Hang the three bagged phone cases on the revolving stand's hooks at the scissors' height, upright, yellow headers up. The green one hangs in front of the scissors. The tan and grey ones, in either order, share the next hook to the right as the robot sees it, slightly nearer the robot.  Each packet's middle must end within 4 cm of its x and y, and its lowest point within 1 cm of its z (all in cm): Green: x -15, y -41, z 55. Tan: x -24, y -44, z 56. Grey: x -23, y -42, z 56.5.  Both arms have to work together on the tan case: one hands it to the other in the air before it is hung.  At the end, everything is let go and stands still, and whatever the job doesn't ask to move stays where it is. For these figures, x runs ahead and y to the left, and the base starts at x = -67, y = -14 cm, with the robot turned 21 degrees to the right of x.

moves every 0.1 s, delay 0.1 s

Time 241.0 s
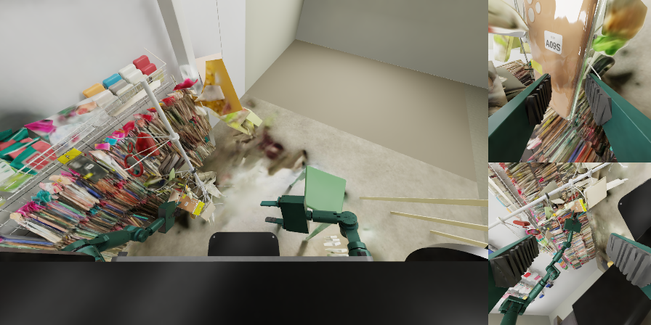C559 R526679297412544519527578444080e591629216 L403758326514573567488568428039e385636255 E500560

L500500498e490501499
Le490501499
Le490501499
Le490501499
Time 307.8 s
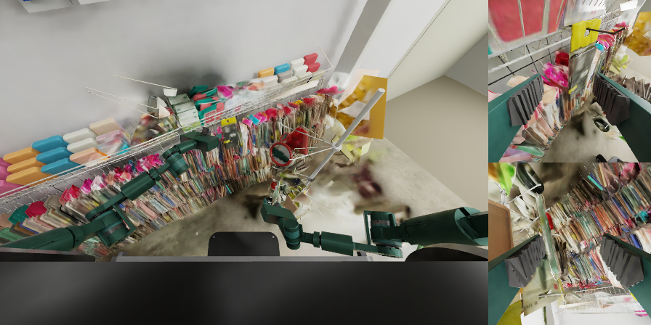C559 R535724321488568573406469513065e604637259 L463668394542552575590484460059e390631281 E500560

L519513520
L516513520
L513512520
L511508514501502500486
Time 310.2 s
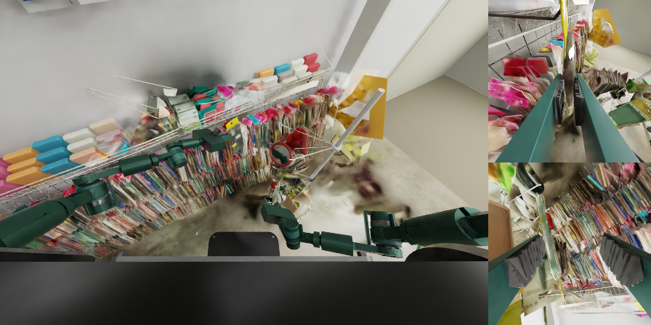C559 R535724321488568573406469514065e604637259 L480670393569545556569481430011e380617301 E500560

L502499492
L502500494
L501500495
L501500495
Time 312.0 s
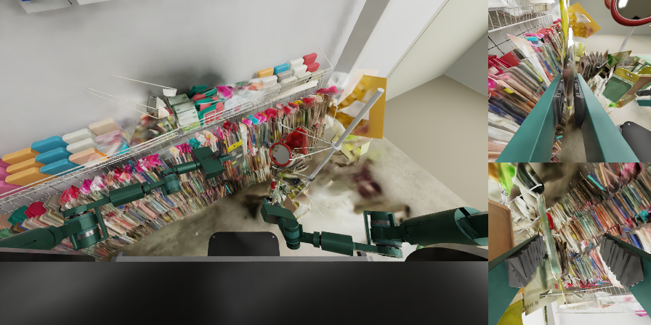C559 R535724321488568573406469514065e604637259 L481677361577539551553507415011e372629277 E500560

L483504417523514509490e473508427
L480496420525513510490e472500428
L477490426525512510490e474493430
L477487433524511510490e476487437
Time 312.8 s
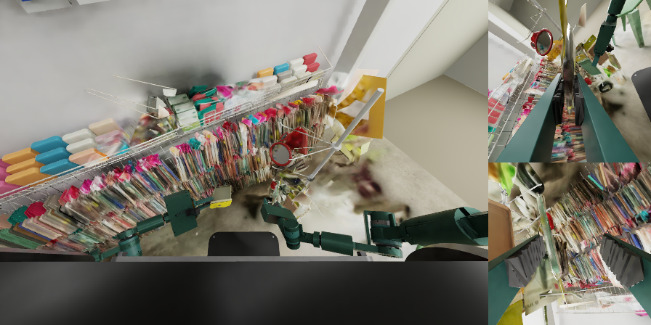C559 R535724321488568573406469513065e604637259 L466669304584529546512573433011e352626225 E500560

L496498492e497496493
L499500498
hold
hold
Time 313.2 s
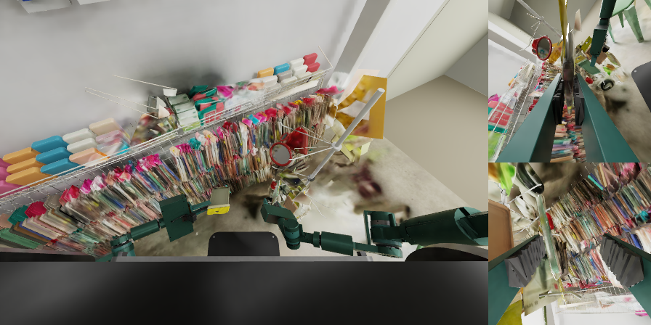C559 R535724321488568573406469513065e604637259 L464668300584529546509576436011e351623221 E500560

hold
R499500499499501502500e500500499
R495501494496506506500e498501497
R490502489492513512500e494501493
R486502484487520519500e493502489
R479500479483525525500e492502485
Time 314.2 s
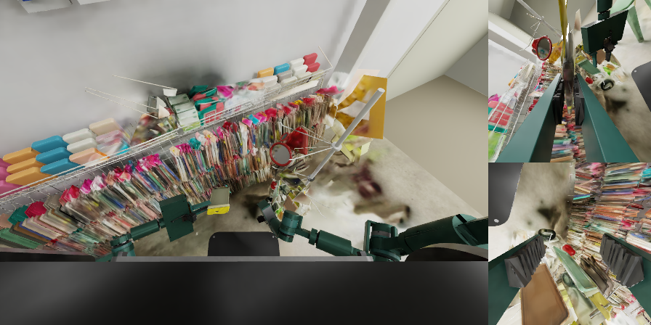C559 R522722309484584551462447576065e598637250 L464668300584529546509576436011e351623221 E500560

R463474488475544536500e486499477
R465468495475545536500e485498477
R469462504475545536500e485497477
R475457512475545536500e485497478
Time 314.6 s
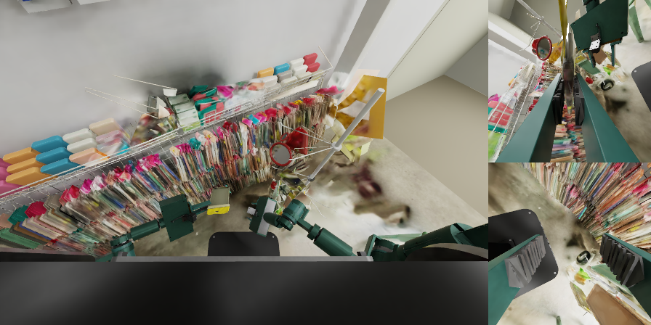C559 R506710305464587535544482588065e591637240 L464668300584529546509576436011e351623221 E500560

R484455520477543534500e486496480
R492456524478540533500e487496480
R501458527480537531500e488495482
R509460529482534528500e489495484
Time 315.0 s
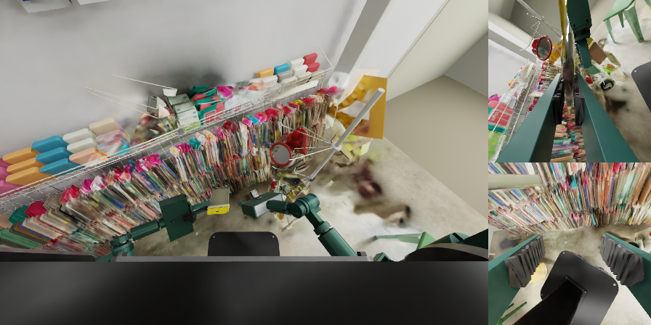C559 R500691314445575536582541540065e585635232 L464668300584529546509576436011e350623221 E500560

R513464527484530525500e490495487
R516470524487525521500e491496488
R515476520491519516500e493497491
R512483514494514512500e495498493
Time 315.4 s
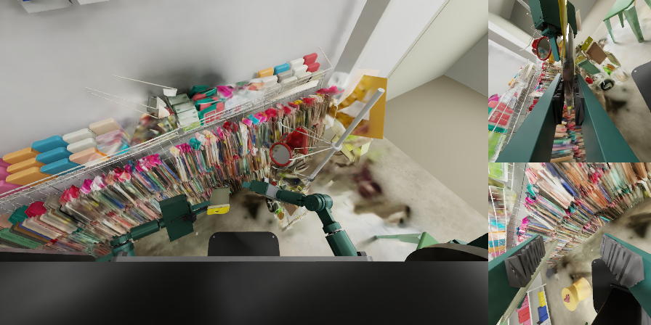C559 R505676325437563546569572494065e581633226 L464668300584529546509576436011e350623221 E500560

R508491508496508507500e498499495
R504497503498503503500e499500499
R502498501
R501499501
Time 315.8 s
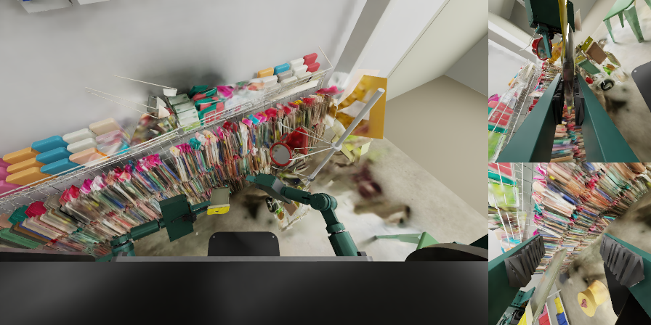C559 R508673328437560549560578484065e580632225 L464668300584529546509576436011e350623221 E500560

hold
hold
R495500495497502504500e500499496
R480501481488507515500e502497489
R468502467478513527500e503495481
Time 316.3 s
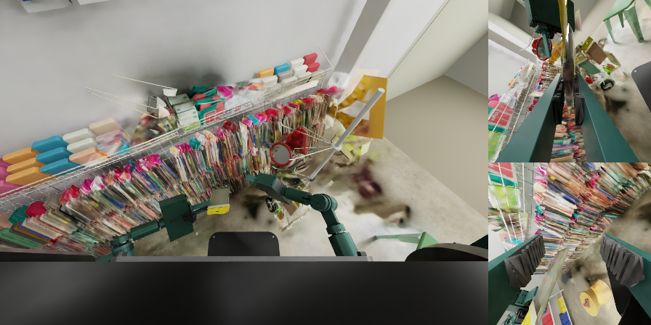C559 R506672326435558549555581478065e580632223 L464668300584529546509576436011e350623221 E500560

R468502462472516530500e504494477
R475503465472515527500e503494480
R485503477481510518500e502496487
R495502491492504507500e500498495
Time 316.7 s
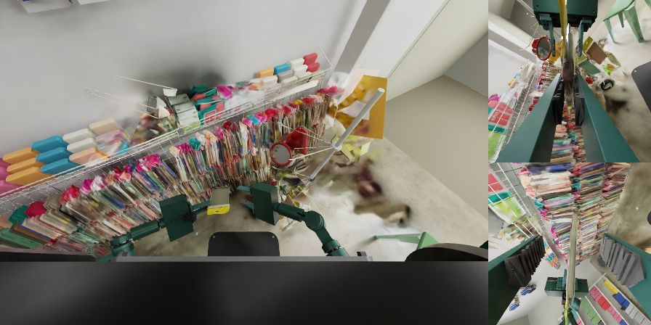C559 R494673311423547544513579440065e582630215 L464668300584529546509576436011e350623221 E500560

hold
hold
hold
hold
R491493500500500500488 L509494501
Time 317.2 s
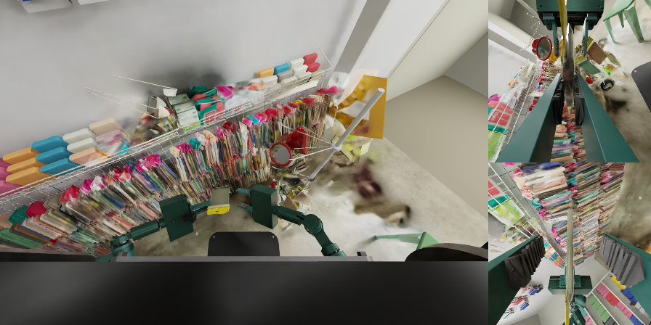C559 R493674310423546544510577436065e581629214 L464668300584529546509576436011e351624221 E500560

R483485499500500500488 L517487503
R480483498500500500478e493498502 L520485503
R480484498500500500482e498501505 L520485503
R488490498501500500460 L511492502
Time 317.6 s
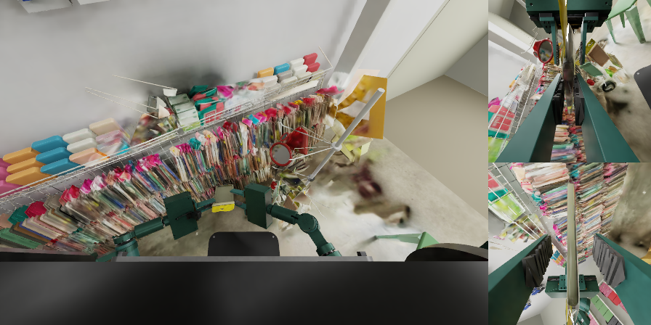C559 R486668309423546543509576436043e577627214 L470663302584529546509576436011e352625224 E500560

R498498500500500500461 L502498501
R500500500500500500470
R500500500500500500482
R500501499500499500490
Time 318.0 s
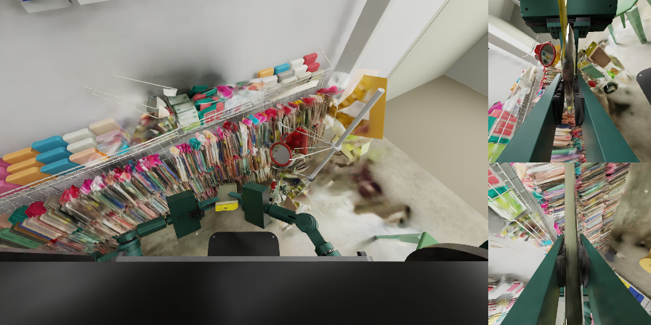C559 R484666309423546544508576435011e577628214 L473661302584528546508577437011e353626226 E500560

R500501500501499499490
R500501500501500499490
L500501500500500499534
L500501500500500499534
L500500500501501500527
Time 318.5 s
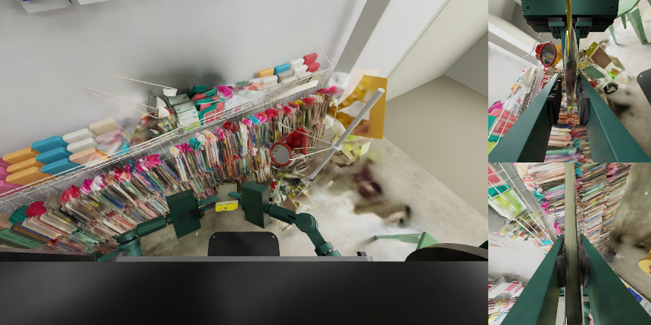C559 R484666309423546544509577437011e577628214 L473661302584528546509577437022e353626226 E500560

L500500500501501500515
hold
hold
hold
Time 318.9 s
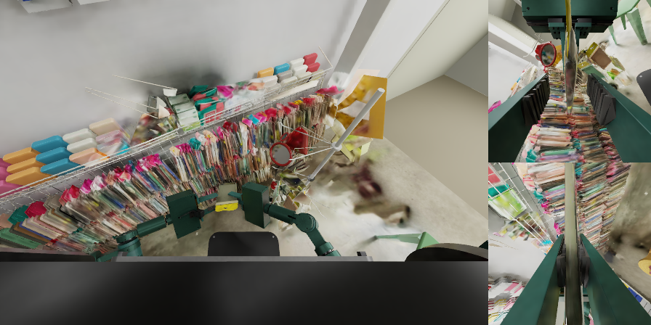C559 R484666309423546544509577437011e577628214 L473661302585528546509577437044e353626226 E500560

hold
R508494501 L492494499500500500508
R516487502 L484488498500500500508
R518486502e522510505 L482487497500500501511
R518487502e528513509 L481487497500500501508
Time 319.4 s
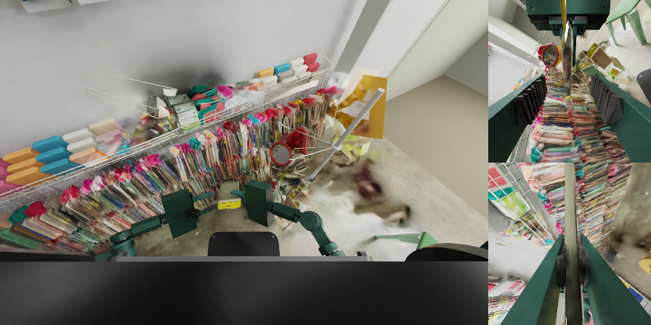C559 R488662310423546544508576436011e578628214 L469657301585527545509577437054e349624226 E500560

R510492502 L489493498
R502499501 L497499500
R500500500
hold
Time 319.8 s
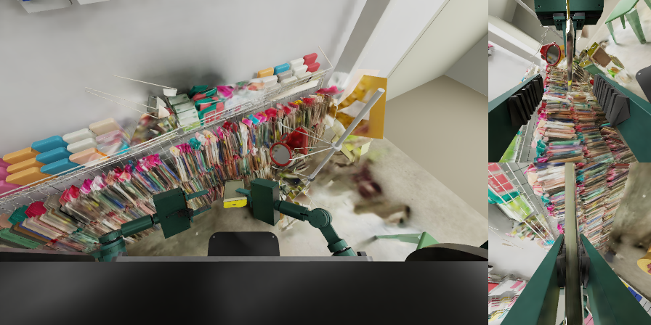C559 R492660311423546544509577437011e585630215 L465654301585528546508577437059e344621226 E500560

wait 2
R507520493494501500490e504500496
R529567473479506499490e514498485
R558616444463512497490e525495473
R586637417454518495490e531491466
R555578448473512496490e518494480
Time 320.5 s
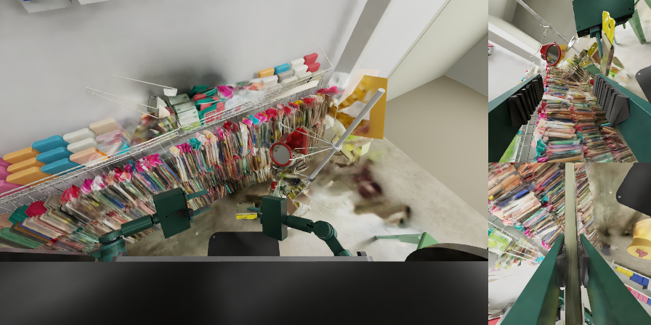C559 R509693294429562533500547412011e591629209 L465654301585528546508577437059e344621226 E500560

R559566442475513496490e519492481
R577574427469519496490e523490477
R568558434475515495490e519490480
R526519476492506498490e507496492
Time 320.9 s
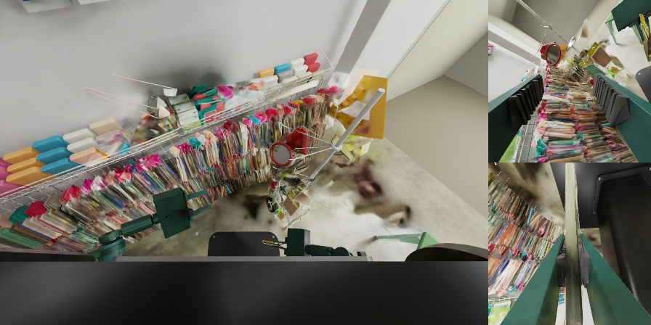C559 R538726265440578517480506402011e600625199 L465654301585528545508577437059e344621226 E500560

R504503496
hold
hold
hold
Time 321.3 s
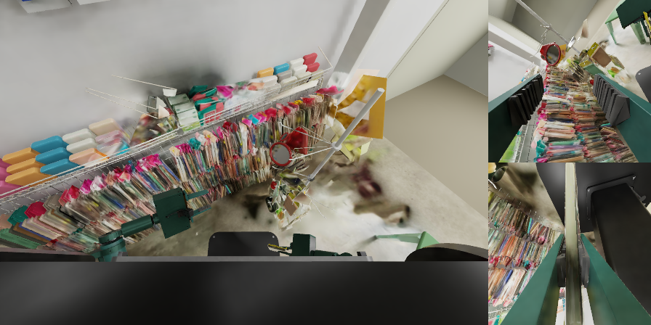C559 R542728262441579516476502403011e601625199 L465654301585528546508577437059e344621226 E500560

R504503520497509503490e497507510
R514506566491529511490e490519531
R522503603488544518490e484525548
R520498584491535516490e487518540
R508497536497514507490e494507517
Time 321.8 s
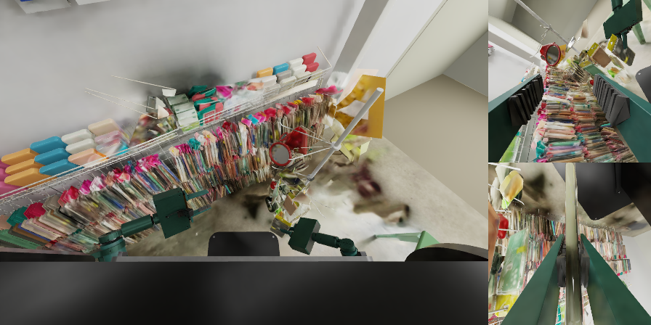C559 R549729291438571534439484423011e598631209 L465654301584528546508577437059e344621226 E500560

R501499507500503501490
hold
hold
hold
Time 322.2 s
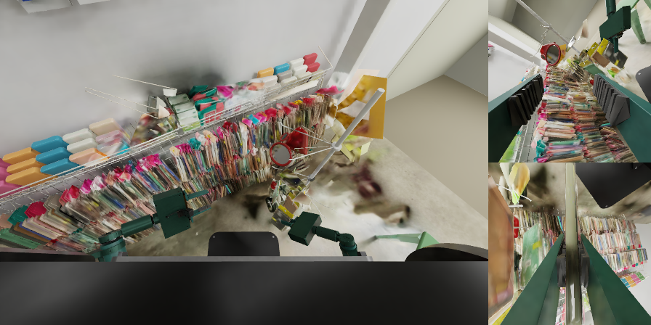C559 R550729296439570537433480428011e596632213 L465654301585528546508577437059e345621226 E500560

hold
L502503499498500499500e502502500
L509510500495500497500e507506504
L519519501491501495500e514512511
L528526501488501493500e520516518
L534530502485501491500e527519522
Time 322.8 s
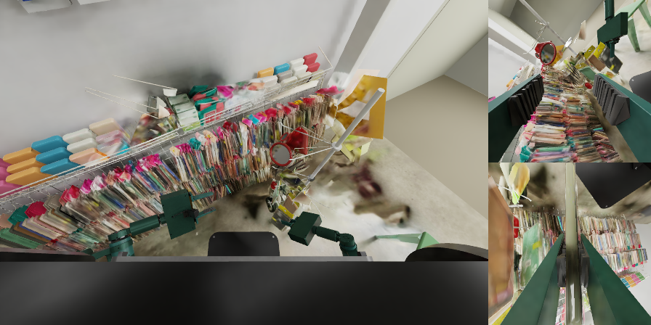C559 R550729296439570537433480428011e596632213 L470661301586528542512570429059e349625230 E500560

L539534503482502491500e531520529
L544533506480503491500e536520535
L544532508480503492500e539517536
L544528511481503493500e540513537
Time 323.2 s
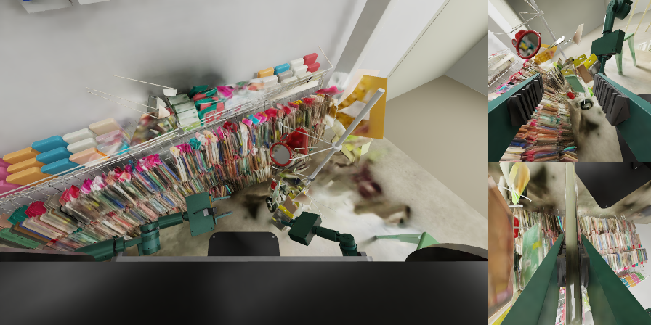C559 R550729296439570537433480428011e596632213 L487676302591527532518543412059e362632242 E500560

L541525514482502494500e540509538
L537520516483502495500e538505538
L534516518484502496500e537502536
L528511518487502497500e533499531
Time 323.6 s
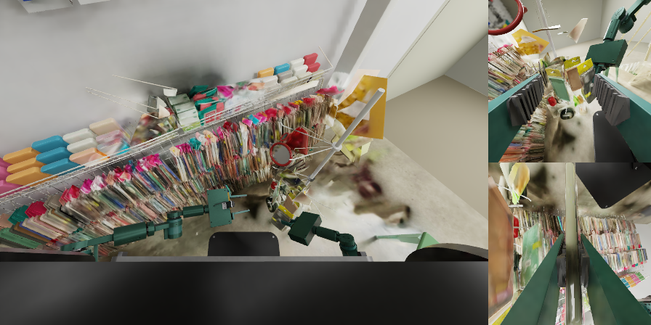C559 R550729296439570537433480428011e596632213 L504687308594527521517515403059e378636257 E500560

L521507517490501498500e526497525
L514506514493500500500e519497519
L510501509496500500500e512498511
L504500504e505499504
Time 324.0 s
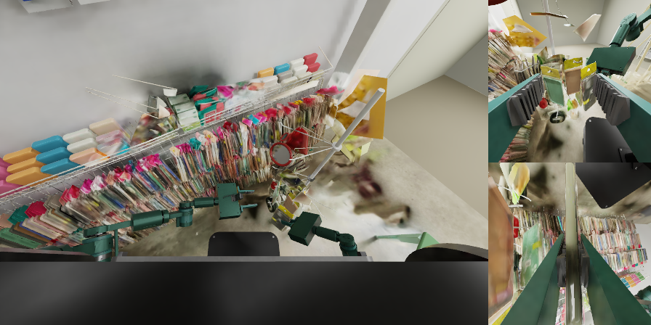C559 R550729296439570537433480428011e596632213 L512690314595527516517501401059e389635267 E500560

hold
hold
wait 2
L503499495500499499500e503502494
L511497484501497497500e509505478
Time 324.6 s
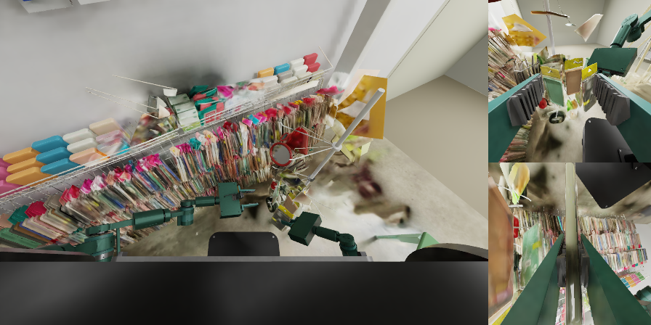C559 R550729296439570537433480428011e596632213 L513690315595527516517500401059e391635266 E500560

L520496470501495496500e518508457
L522496462501492496500e524506441
L519498458500489498500e526501432
L512503459498488501500e526495430
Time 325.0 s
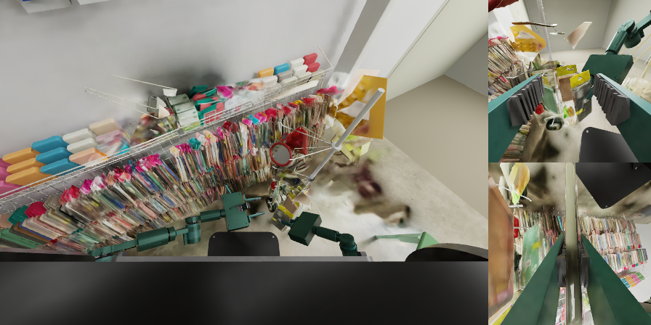C559 R550729296439570537433480428011e596632213 L520688302594522526526503403059e398637249 E500560

L505507465497488502500e525489436
L502509470497491503500e520487451
L500507480497495503500e512491470
L500503492498498501500e505496488
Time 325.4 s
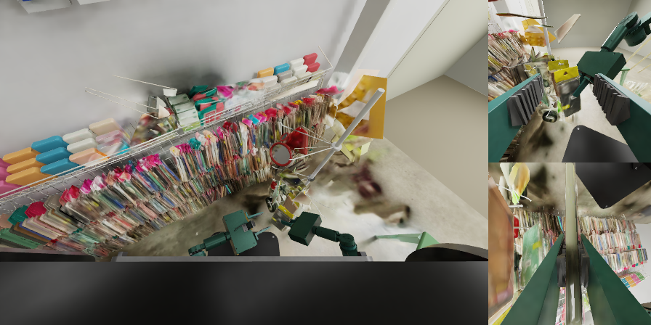C559 R550729296439570537433480428011e596632213 L523691288588526539540501408059e407634225 E500560

hold
hold
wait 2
R507497506e505502503
R520489516e514504506
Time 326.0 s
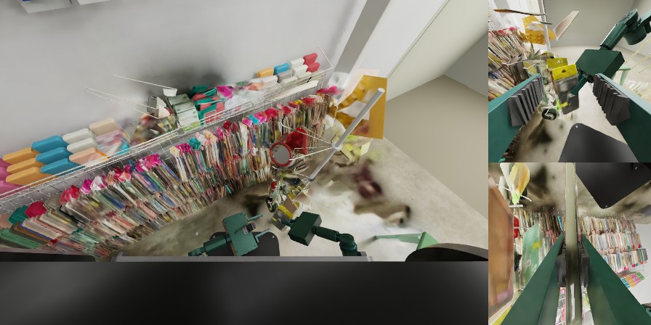C559 R550728296438569537433479428011e597632213 L523691287588527539541500409059e408633222 E500560

R522487518e516504506
R512493510e509502503
R502499501
hold
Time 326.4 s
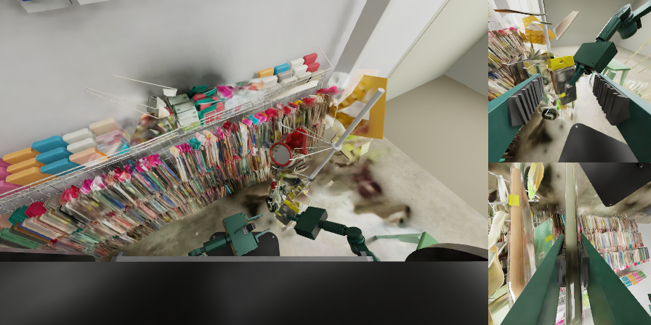C559 R557725302439570538433480428011e601633215 L523691287588527539541500409059e408633222 E500560

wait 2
R503502502
R506503503
R507503504
R507503505
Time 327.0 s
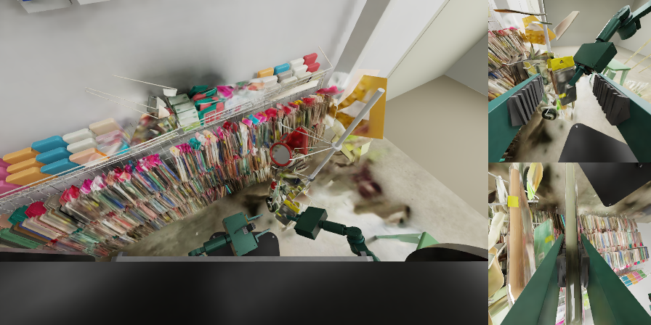C559 R557725302439569538433480428011e601634216 L523691287588527539541500409059e408633222 E500560

R506504506
R504503505
R502502504
R502503504
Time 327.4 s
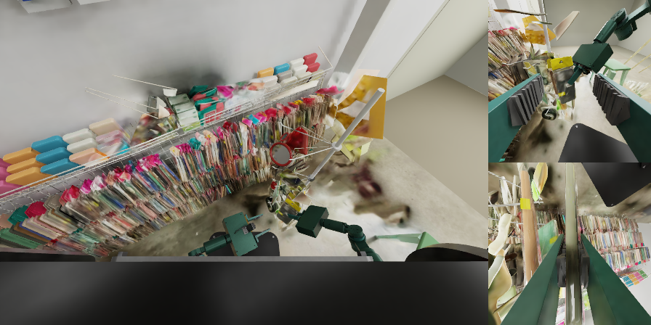C559 R559726304439569538433480428011e603635218 L523691287588527539541500409059e408633222 E500560

R502503505
R501503505
R501503504
R501501503
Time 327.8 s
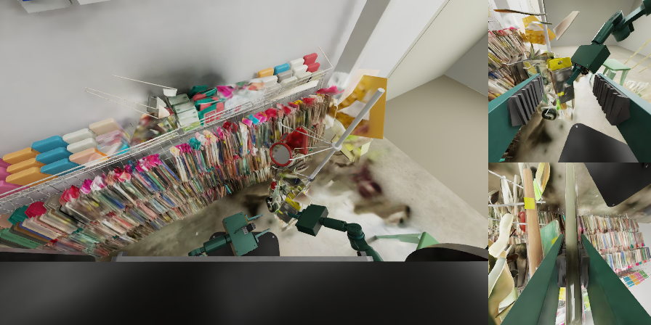C559 R560728306439569537433480428011e603635220 L523691287588527539541500409059e408633222 E500560

hold
hold
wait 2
R500501500499500500490
R500502500
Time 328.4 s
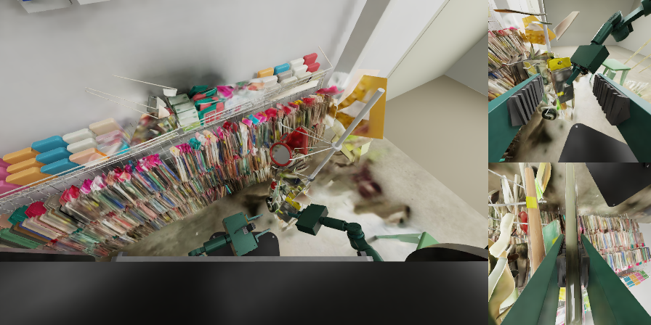C559 R560728306439569537433480428011e603635221 L523691287588527539541500409059e408633222 E500560

R500501501500500501522
R500500500500500501522
R500501500499500500516
R500501500499500500505
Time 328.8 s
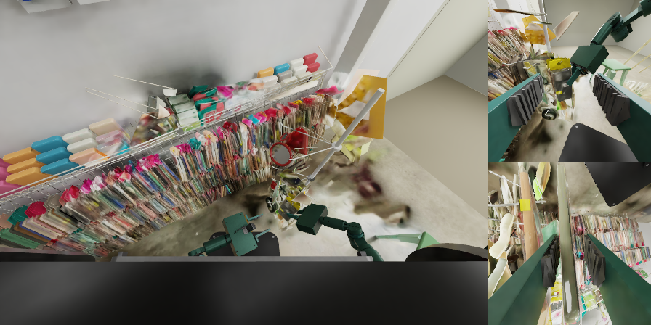C559 R560728306438569537433479429030e603636221 L523691287588527539541500409059e408633222 E500560

hold
hold
hold
R510490491
